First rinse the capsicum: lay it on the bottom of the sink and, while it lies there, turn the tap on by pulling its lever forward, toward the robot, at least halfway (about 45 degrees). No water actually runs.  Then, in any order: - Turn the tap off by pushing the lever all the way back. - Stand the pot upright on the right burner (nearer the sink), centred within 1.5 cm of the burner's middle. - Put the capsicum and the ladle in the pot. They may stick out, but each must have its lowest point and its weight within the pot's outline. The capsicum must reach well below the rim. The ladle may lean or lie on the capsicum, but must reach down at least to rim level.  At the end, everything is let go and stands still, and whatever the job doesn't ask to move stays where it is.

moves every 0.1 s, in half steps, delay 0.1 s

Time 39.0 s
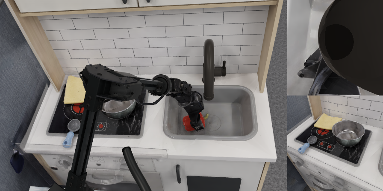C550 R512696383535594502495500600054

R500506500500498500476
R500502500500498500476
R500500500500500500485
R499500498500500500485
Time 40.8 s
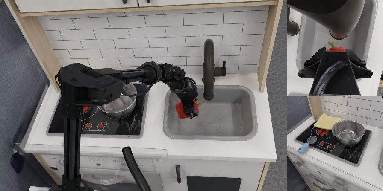C550 R508679382536593503496499600045

hold
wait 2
R476486505500492503490
R453472511498484504490
R432456519499474506490
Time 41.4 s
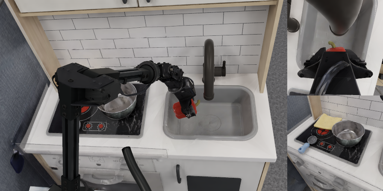C550 R503676383534594503491500600045

R417448523499468506490
R421452522499470506490
R428458521501474504490
R438468517500478503490
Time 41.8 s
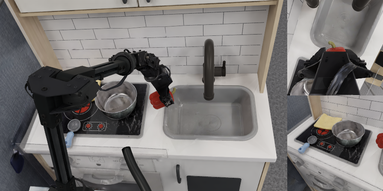C550 R488667387528596508471500596045

R438472517498478504490
R433474518499476506490
R434476519501476504490
R432486519501476504490
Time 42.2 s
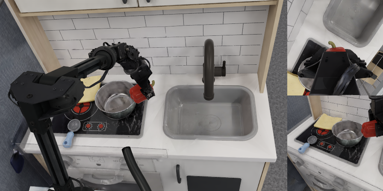C550 R476663389524597510458501591045

R429494519499476506490
R433498518498478504490
R442520516500482503490
R451538515500484503490
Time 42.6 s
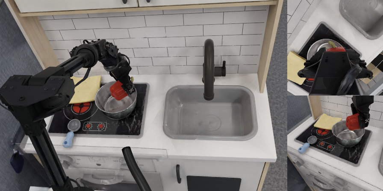C550 R463662392519597513445500584045

R464538512501488502490
R481546504
R492544503
R498542501
